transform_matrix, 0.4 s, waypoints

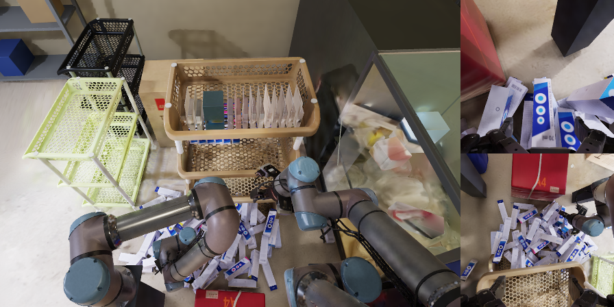R 284 -152 118, 12 25 -96, 0 97 25, 88. L 162 198 -418, -21 9 -97, 44 90 -1, 88. Camera -114 -22 1028, 56 0 -83, -1 -100 -1
right matrix: -0.993 -0.003 0.120 0.284 0.027 0.968 0.250 -0.152 -0.117 0.251 -0.961 0.118; gripper: 0.088
left matrix: -0.872 0.439 -0.215 0.162 0.430 0.898 0.092 0.198 0.233 -0.012 -0.972 -0.418; gripper: 0.088

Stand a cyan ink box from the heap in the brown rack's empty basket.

right matrix: -0.993 -0.003 0.119 0.284 0.027 0.968 0.250 -0.152 -0.116 0.251 -0.961 0.118
left matrix: -0.869 0.451 -0.204 0.153 0.441 0.892 0.094 0.205 0.224 -0.008 -0.975 -0.473; gripper: 0.065
